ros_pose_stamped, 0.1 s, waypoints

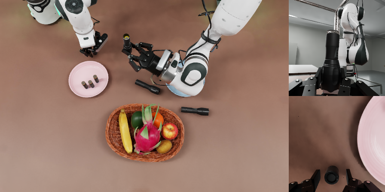R 244 -250 17, 0 0 -100, 85 -52 0, 55. L 362 -51 243, -43 -85 32, -89 45 1, 38. Camera 856 33 1050, -33 -2 -94, 0 100 -2
right_pose: {position: {x: 0.2445, y: -0.2500, z: 0.0174}, orientation: {x: 0.872, y: 0.489, z: -0.001, w: 0.001}}
right_gripper: {position: 0.0555}
left_pose: {position: {x: 0.3619, y: -0.0515, z: 0.2431}, orientation: {x: 0.309, y: -0.493, z: 0.421, w: 0.696}}
left_gripper: {position: 0.0379}

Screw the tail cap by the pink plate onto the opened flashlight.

right_pose: {position: {x: 0.2425, y: -0.2500, z: 0.0174}, orientation: {x: 0.871, y: 0.491, z: -0.001, w: 0.001}}
right_gripper: {position: 0.0157}
left_pose: {position: {x: 0.3622, y: -0.0518, z: 0.2424}, orientation: {x: 0.305, y: -0.494, z: 0.420, w: 0.698}}
left_gripper: {position: 0.0000}
